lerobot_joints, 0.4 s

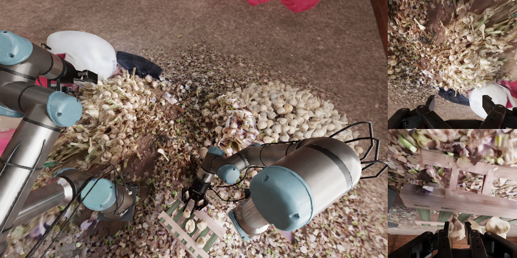R joints 120 -87 152 -116 -44 -140, -33 7 178, -74 39 -54, -45 -89 -3, 32. L joints 72 -126 111 -103 -81 -17, 377 414 579, 50 1 -87, -2 100 0, 87. Camera -142 -22 1130, 50 1 -87, 2 -100 0
{"right_j1.pos": 120.4, "right_j2.pos": -86.6, "right_j3.pos": 151.5, "right_j4.pos": -116.2, "right_j5.pos": -44.2, "right_j6.pos": -140.0, "right_grip.pos": 37, "left_j1.pos": 71.9, "left_j2.pos": -126.1, "left_j3.pos": 110.9, "left_j4.pos": -103.2, "left_j5.pos": -80.6, "left_j6.pos": -16.6, "left_grip.pos": 100}

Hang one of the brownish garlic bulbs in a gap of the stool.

{"right_j1.pos": 120.4, "right_j2.pos": -85.0, "right_j3.pos": 152.0, "right_j4.pos": -118.0, "right_j5.pos": -44.2, "right_j6.pos": -140.0, "right_grip.pos": 0, "left_j1.pos": 71.9, "left_j2.pos": -126.1, "left_j3.pos": 110.9, "left_j4.pos": -103.2, "left_j5.pos": -80.6, "left_j6.pos": -16.6, "left_grip.pos": 100}
